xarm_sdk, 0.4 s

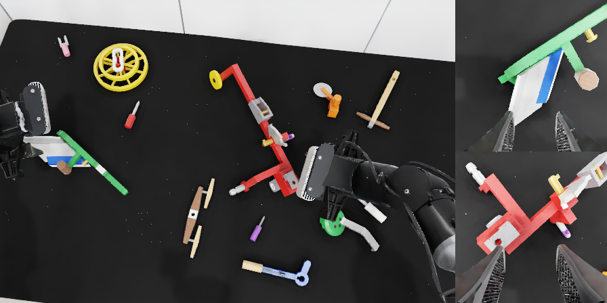R 350 -127 115, 38 50 -78, 93 -19 33, 40. L 356 356 113, 21 -11 -97, -92 -36 -16, 32. Camera 103 -8 800, 36 3 -93, 9 -100 0
right.set_servo_cartesian([350.4, -126.6, 115.1, 157.2, -32.1, 91.1])
right.set_gripper_position(337)
left.set_servo_cartesian([355.6, 356.5, 113.3, -170.6, -10.4, -70.4])
left.set_gripper_position(270)

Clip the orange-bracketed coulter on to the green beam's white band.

right.set_servo_cartesian([404.9, -155.3, 103.5, 165.1, -41.7, 73.3])
right.set_gripper_position(342)
left.set_servo_cartesian([338.2, 340.7, 108.5, -172.9, -18.5, -59.2])
left.set_gripper_position(271)
